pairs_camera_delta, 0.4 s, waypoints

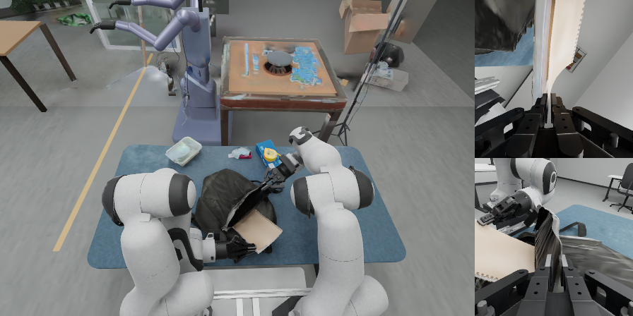R 125 134 1118, -80 59 -5, -56 -72 41, 9. L 60 379 997, 99 -1 16, 3 -97 -24, 4. Camera 1133, 3 -62 -78

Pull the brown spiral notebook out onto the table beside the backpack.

R: position x=-1 y=+1 z=-3 rotation rx=-0.4 ry=-0.5 rz=-0.1 grip=-9 | L: position x=-2 y=-14 z=-9 rotation rx=-2.4 ry=+4.7 rz=+1.1 grip=-4
